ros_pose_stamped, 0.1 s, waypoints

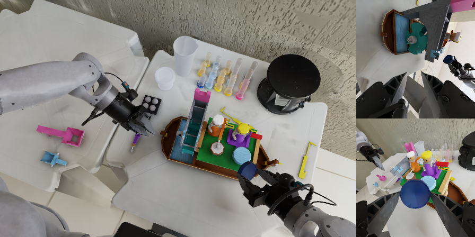R 283 -127 220, 49 68 -55, 58 -72 -37, 60. L 297 176 204, -16 -73 -66, 14 -68 72, 30. Camera 100 12 897, 37 13 -92, 34 -94 0
right_pose: {position: {x: 0.2828, y: -0.1271, z: 0.2197}, orientation: {x: -0.854, y: -0.211, z: -0.364, w: 0.305}}
right_gripper: {position: 0.0596}
left_pose: {position: {x: 0.2968, y: 0.1758, z: 0.2040}, orientation: {x: 0.910, y: 0.032, z: -0.103, w: 0.399}}
left_gripper: {position: 0.0299}

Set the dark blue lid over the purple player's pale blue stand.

right_pose: {position: {x: 0.2935, y: -0.1262, z: 0.2231}, orientation: {x: -0.860, y: -0.214, z: -0.354, w: 0.299}}
right_gripper: {position: 0.0183}
left_pose: {position: {x: 0.3015, y: 0.1877, z: 0.1967}, orientation: {x: 0.922, y: 0.031, z: -0.102, w: 0.373}}
left_gripper: {position: 0.0289}
